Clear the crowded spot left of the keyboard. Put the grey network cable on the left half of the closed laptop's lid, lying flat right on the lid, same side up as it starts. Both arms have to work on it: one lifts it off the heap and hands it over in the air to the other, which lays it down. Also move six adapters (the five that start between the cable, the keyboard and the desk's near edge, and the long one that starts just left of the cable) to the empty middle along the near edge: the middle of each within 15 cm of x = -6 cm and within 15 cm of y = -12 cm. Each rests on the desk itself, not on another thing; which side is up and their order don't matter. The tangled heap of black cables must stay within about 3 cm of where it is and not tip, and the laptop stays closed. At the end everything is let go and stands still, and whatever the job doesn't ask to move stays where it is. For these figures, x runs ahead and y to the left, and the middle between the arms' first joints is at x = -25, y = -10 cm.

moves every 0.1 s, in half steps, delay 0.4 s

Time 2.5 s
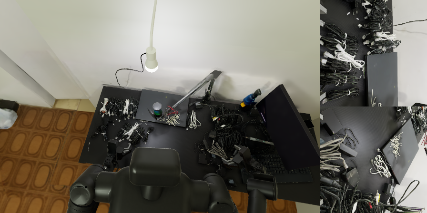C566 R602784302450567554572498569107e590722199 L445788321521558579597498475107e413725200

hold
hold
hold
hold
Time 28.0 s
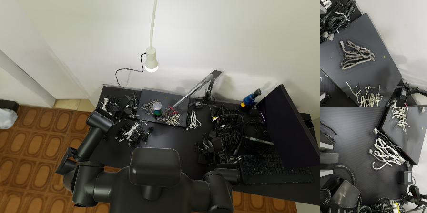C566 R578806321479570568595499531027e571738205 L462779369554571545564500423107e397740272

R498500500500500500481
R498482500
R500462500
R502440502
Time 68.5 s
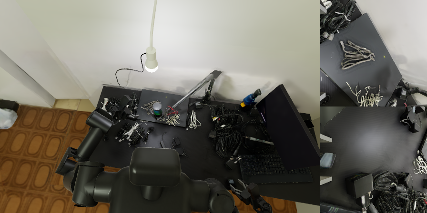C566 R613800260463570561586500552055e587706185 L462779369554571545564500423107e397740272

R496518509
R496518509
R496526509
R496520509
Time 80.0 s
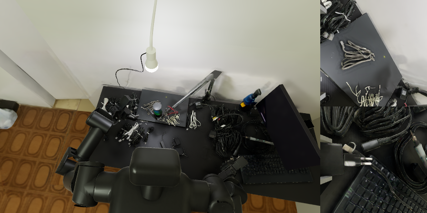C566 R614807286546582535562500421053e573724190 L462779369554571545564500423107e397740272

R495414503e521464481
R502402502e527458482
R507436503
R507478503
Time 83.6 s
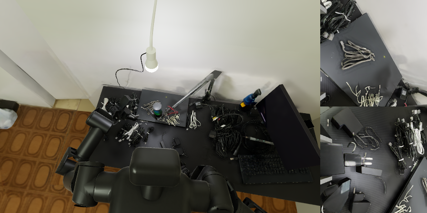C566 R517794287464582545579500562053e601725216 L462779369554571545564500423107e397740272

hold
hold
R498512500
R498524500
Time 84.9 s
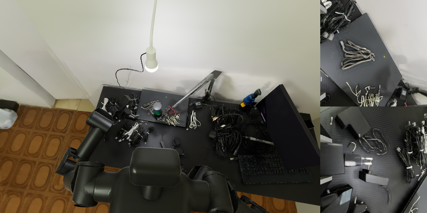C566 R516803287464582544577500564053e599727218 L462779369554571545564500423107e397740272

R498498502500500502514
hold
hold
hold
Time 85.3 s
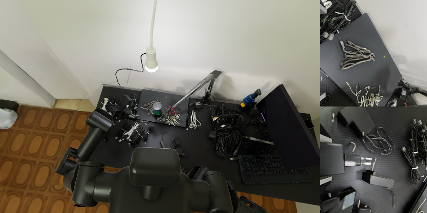C566 R516807287464582544577500564064e599728219 L462779369554571545564500423107e397740272

hold
R507468493
R512436487
R534428477502500500538
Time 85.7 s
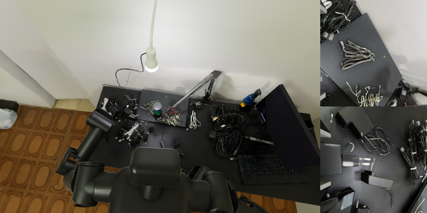C566 R516806287463582544577500564068e599727218 L462779369554571545564500423107e397740272

R558436466502500500538
R570442455500498498527
R570442455500498498509
R570442453
R569444449
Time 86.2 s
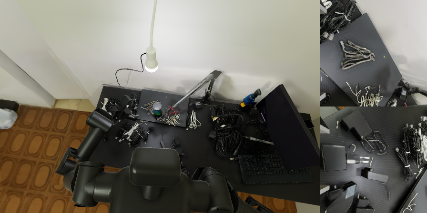C566 R521795283463582544577500564088e606718219 L462779369554571545564500423107e397740272

R532470459496494501500e513398724
R529494470493496497500e494450609
R514502487
hold
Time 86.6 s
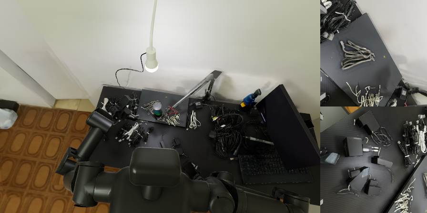C566 R534783277464581547578499563107e622690233 L462779369554571545564500423107e397740272

hold
hold
hold
hold
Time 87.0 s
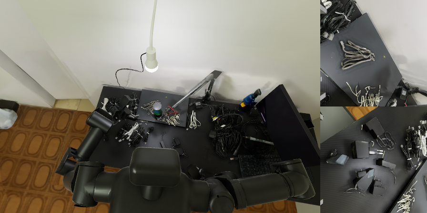C566 R538780272463582544576500564107e623678257 L462779369554571545564500423107e397740272

hold
hold
hold
hold
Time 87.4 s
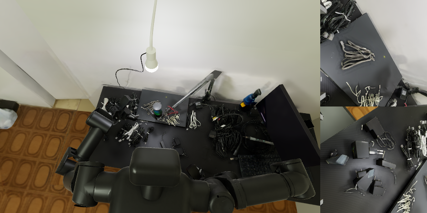C566 R538780272463582544576500564107e623678257 L462779369554571545564500423107e397740272

hold
hold
hold
hold
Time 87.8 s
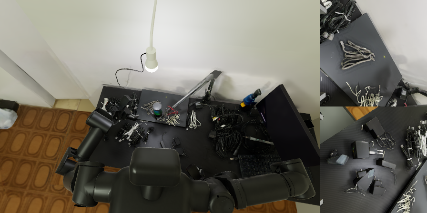C566 R538780272463582544576500564107e623678257 L462779369554571545564500423107e397740272

hold
hold
hold
hold
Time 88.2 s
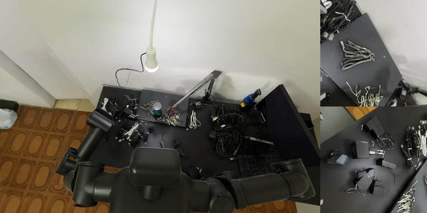C566 R538780272463582544576500564107e623678257 L462779369554571545564500423107e397740272

done
